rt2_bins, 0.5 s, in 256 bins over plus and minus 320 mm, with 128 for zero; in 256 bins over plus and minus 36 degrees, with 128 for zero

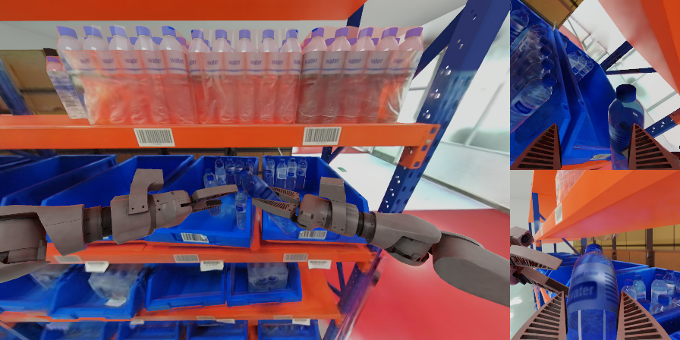R 423 2 311, 45 89 1, 89 -45 -4, 67. L 410 113 318, 66 -70 -25, -35 -59 73, 89. Base. Camera 52 24 565, 91 0 -41, 0 -100 0

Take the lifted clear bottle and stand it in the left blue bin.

0 128 128 128 128 128 128 198 113 118 139 107 136 117 65 128 128 128
